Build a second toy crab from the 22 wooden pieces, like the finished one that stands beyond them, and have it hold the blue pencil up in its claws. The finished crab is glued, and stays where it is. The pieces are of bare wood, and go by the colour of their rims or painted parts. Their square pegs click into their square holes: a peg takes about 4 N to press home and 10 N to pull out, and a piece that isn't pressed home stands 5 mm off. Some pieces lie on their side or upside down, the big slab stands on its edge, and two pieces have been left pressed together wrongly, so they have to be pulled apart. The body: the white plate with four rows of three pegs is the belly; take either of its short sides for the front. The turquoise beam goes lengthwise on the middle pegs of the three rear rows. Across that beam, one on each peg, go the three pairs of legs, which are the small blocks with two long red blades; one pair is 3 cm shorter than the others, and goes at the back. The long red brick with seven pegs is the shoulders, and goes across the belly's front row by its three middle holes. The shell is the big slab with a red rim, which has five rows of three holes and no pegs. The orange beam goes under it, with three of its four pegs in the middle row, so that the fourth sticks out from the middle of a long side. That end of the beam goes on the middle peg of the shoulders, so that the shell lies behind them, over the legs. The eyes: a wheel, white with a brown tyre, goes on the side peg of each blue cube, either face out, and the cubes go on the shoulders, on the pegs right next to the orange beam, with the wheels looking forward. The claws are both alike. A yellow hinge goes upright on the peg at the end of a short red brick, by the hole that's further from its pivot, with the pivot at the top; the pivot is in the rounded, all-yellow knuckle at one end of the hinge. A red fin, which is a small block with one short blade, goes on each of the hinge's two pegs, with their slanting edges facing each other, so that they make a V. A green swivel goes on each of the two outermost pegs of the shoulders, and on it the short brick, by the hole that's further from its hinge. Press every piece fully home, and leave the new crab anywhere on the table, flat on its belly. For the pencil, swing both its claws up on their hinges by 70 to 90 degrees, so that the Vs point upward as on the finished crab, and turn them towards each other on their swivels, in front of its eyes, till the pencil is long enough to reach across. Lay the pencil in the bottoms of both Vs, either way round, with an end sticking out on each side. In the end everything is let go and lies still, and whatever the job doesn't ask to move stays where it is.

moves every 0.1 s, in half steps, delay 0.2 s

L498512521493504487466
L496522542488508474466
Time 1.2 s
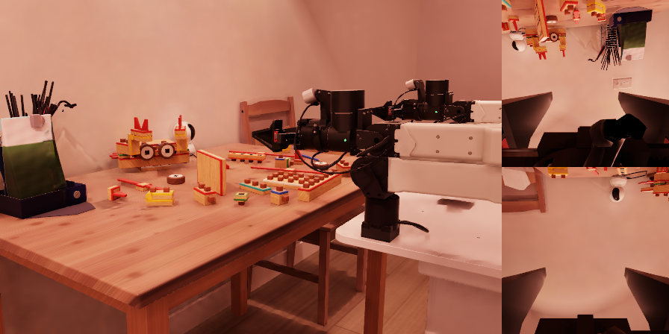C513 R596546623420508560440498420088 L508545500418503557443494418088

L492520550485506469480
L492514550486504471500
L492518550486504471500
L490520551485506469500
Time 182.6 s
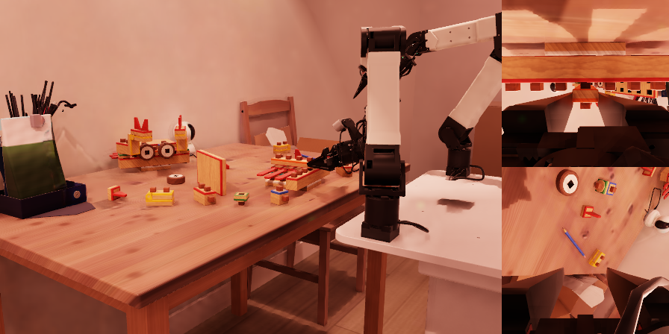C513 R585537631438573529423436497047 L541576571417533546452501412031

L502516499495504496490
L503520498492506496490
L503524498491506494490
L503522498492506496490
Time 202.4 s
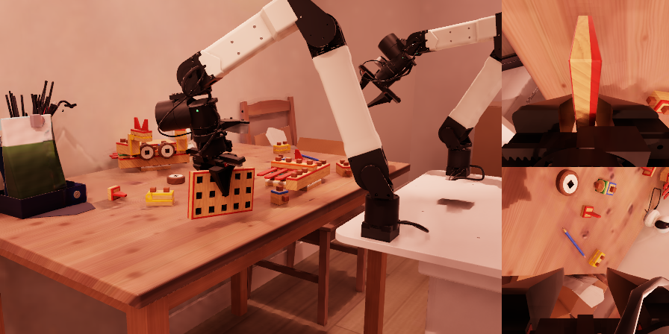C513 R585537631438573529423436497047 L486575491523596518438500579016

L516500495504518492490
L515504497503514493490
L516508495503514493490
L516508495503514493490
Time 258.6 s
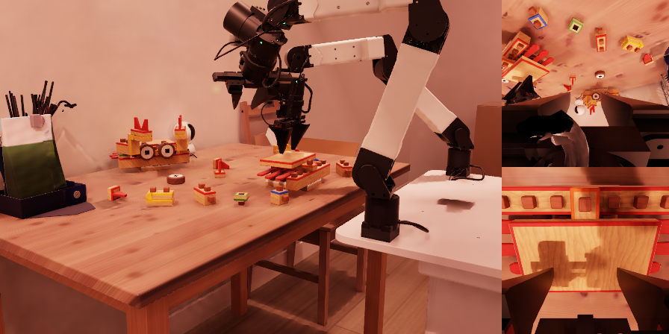C513 R529565577496600504450501413070 L497531511467572561409493459040

L490478475498486521500
L491486487501490514500
L492490489501492512500
L493488487501492512500
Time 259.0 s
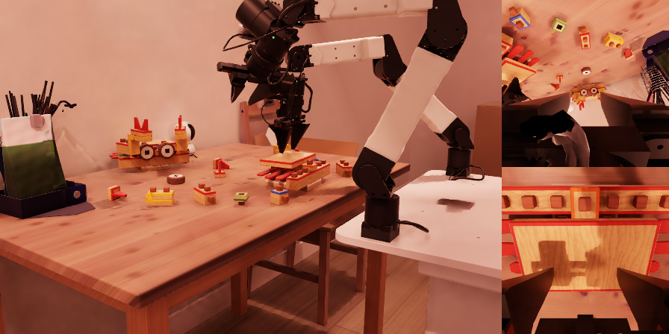C513 R529565577496600504450501413070 L495529508455569557413482454040

L493486487501492512500
L493486487501492512500
L493488487501490512500
L493488487501490512500
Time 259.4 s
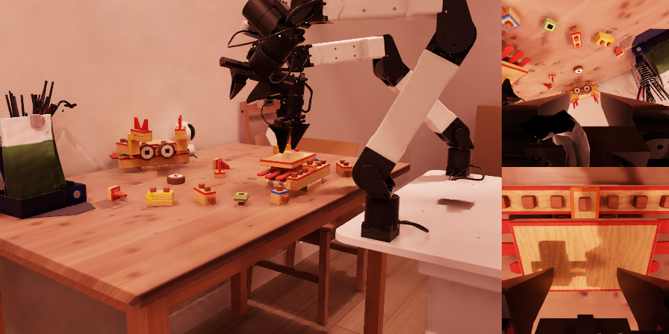C513 R529565577496600504450501413070 L495527505449566555416476451040

L494490492501494509500
L496494498
L498496501
L498494501
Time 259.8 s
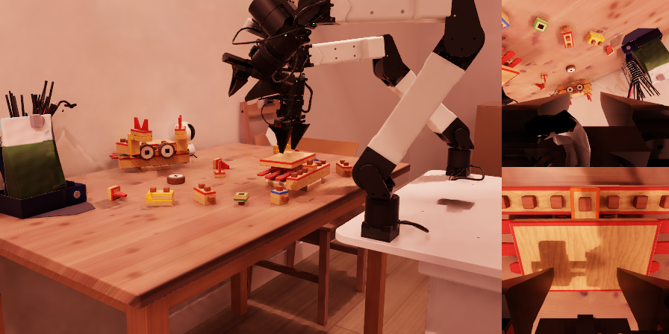C513 R529565577496600504450501413070 L494526503444563553419472448040

L497494500
L497496500
L498496501
hold
hold
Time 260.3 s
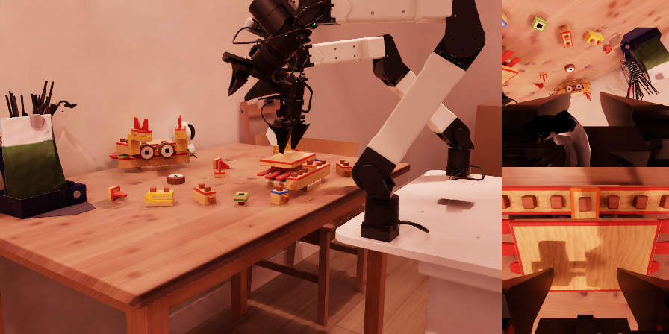C513 R529565577496600504450501413070 L494526503443563553420471448040

hold
R499484488498492501484
R499468478498482504484
R498472460496470508491
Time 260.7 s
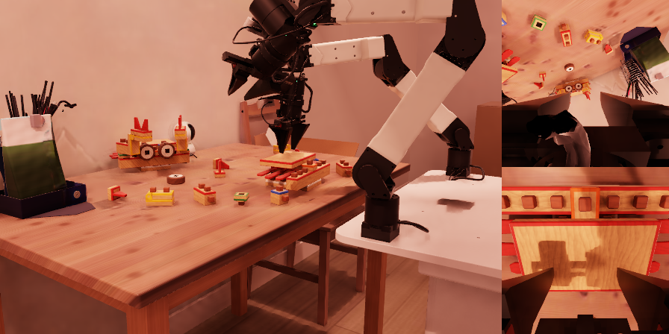C513 R529564577495600504451501413063 L494525504443562553420471447040

R498486450494462512500
R493496446493458515500
R487498448493458515500
R487500448495458516500
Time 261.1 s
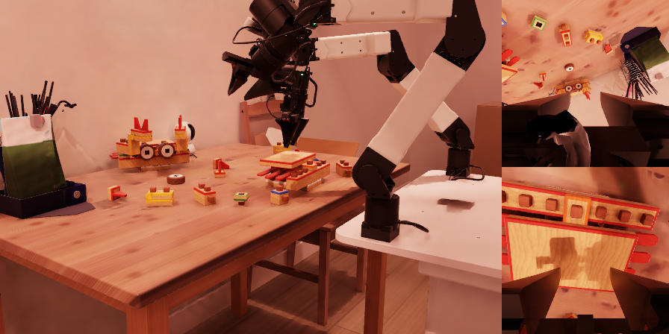C513 R530561571491600500468497405055 L494525504443562553420471447040

R490502445495458516500
R489502444494458519500
R487502445494458519500
R486504446494458519500
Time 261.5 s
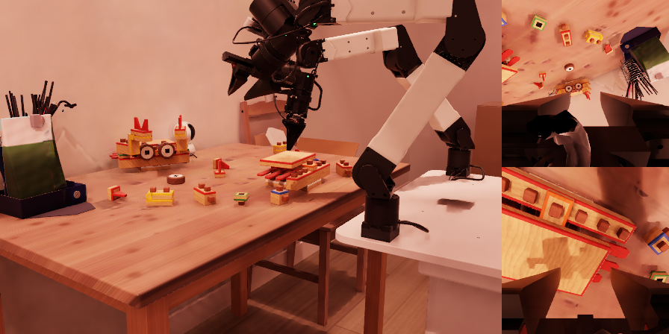C513 R530562563483598495494494400055 L494525504443562553420471447040

R487506445497458520500
R489508444497458520500
R488508442495458521500
R486510443495458521500
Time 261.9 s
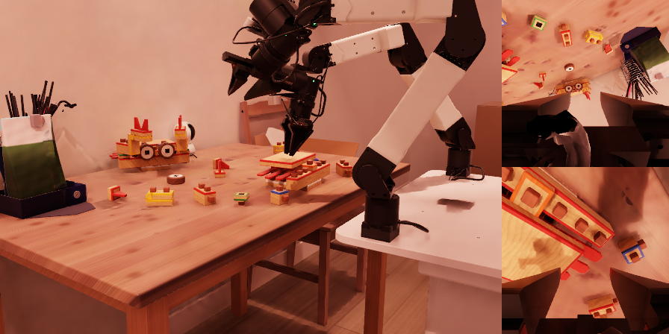C513 R529565554475596487524493403055 L494525504443562553420471447040

R487510445496458522500
R489512447496460522500
R489512451495464521500
R489508461496472518500
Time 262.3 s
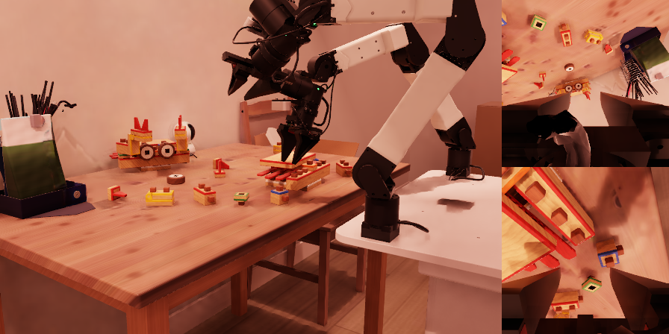C513 R528569546469593479548496412055 L494525504443562553420471447040

R489506468497480512500
R488506474497486510500
R491508477496488508500
R495514479496490505500
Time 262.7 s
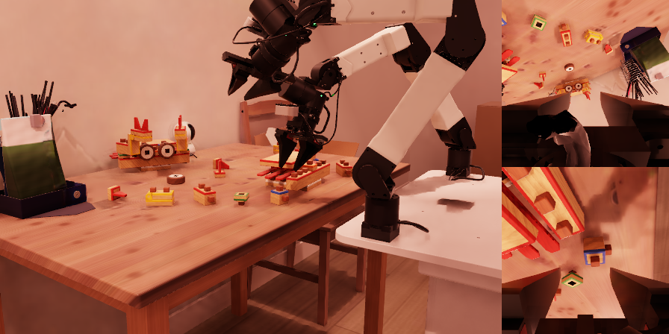C513 R527571542465591475559500419055 L494525504443562553420471447040

R495514479496490505500
R495514479496490505500
R495512479496490505500
R495510484497494502500
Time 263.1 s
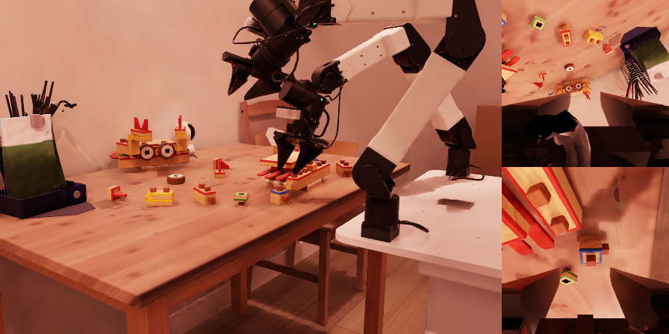C513 R526573539464589473563503423055 L494525504443562553420471447040

R496506488
R497504490
R496500491
R496500491
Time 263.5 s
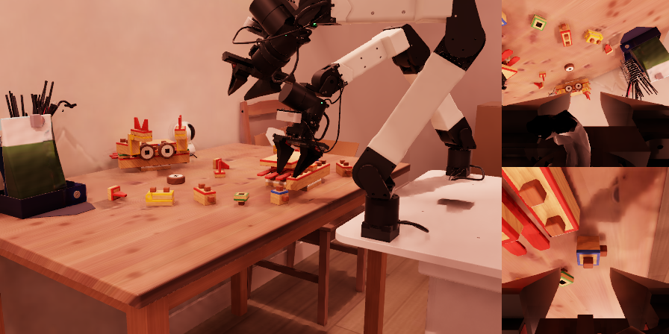C513 R526574539464589473564503424055 L494525504443562553420471447040

R497500492
R499500496
hold
hold
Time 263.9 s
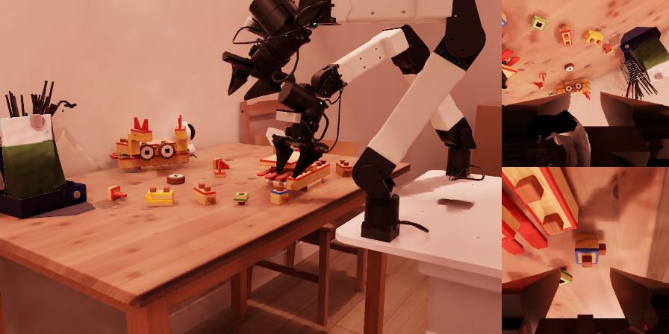C513 R525574538464589471565502424055 L494525504443562553420471447040

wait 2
R491522491
R481544484
R483548483
R483536487
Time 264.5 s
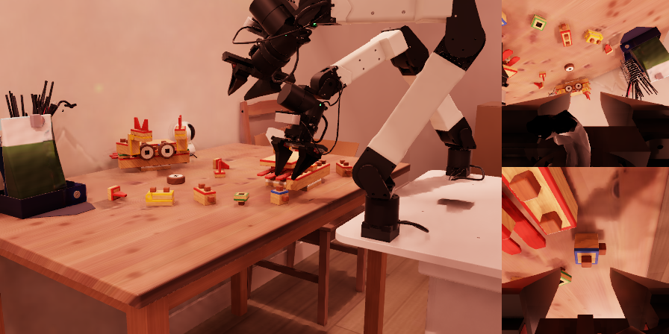C513 R524579536464589471566502425055 L494525504443562553420471447040

R484516492
R489510495
R494506499
R496502501
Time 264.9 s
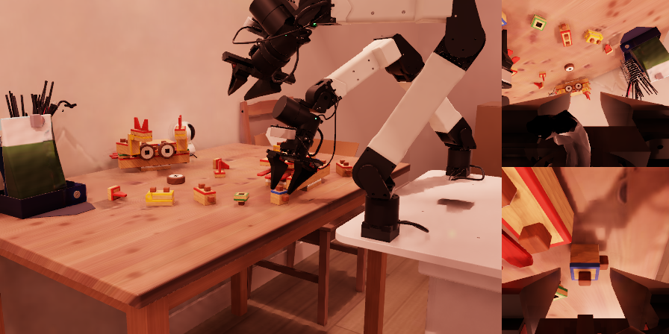C513 R522584534464589471566502425055 L494525504443562553420471447040

R497500502500502500465
R500500503500502500464
R500502503500502500479
R500502503500502500489
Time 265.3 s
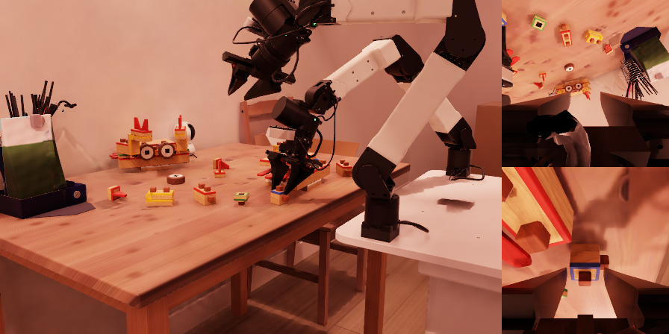C513 R521584534464588470566502425036 L494525504443562553420471447040

R500502503500502500489
R500500503500500500489
R502470503
R504438505
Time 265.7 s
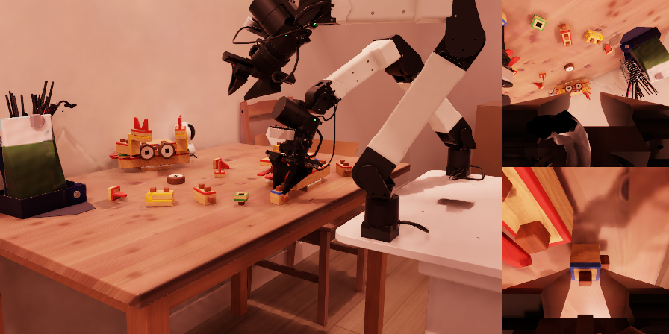C513 R521584534463588470566502425031 L494525504443562553420471447040

R511406519502502499490
R517392534
R532404558503504498490
R541416574503504498490
